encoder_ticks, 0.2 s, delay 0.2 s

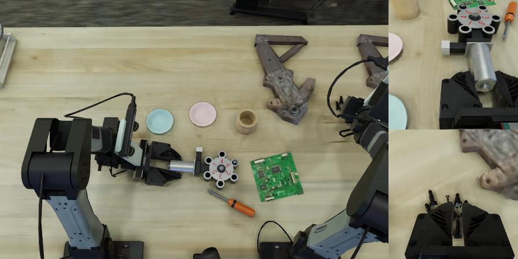R joints -27 100 52 2 0 0, 407 -457 31, 61 -31 -73, -45 -89 0, 12. L joints -1 114 42 -31 72 103, 230 65 15, -8 -95 -30, -100 8 1, 29. Camera -14 7 893, 38 1 -93, 1 -100 -1
1739,3190,2641,2070,2048,2046,12,2039,3346,2526,1699,2867,3219,29

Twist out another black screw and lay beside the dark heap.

1741,3190,2647,2071,2051,2046,0,2038,3346,2527,1699,2867,3217,0
